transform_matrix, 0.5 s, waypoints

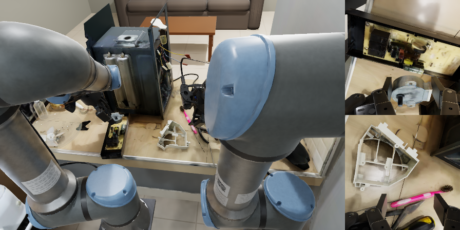R 372 36 119, 31 41 -86, 88 22 42, 64. L 361 351 109, 11 -35 -93, 92 40 -4, 54. Camera -334 -11 746, 74 12 -66, 10 -99 -7
right matrix: -0.356 0.882 0.308 0.372 0.888 0.217 0.406 0.036 0.292 0.418 -0.861 0.119; gripper: 0.064
left matrix: -0.382 0.918 0.109 0.361 0.849 0.395 -0.351 0.351 -0.366 -0.042 -0.930 0.109; gripper: 0.054

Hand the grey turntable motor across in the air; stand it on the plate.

right matrix: -0.117 0.973 0.200 0.450 0.976 0.076 0.202 -0.090 0.181 0.219 -0.959 0.106
left matrix: -0.806 0.534 0.254 0.382 0.513 0.845 -0.151 0.486 -0.295 0.009 -0.955 0.091; gripper: 0.013
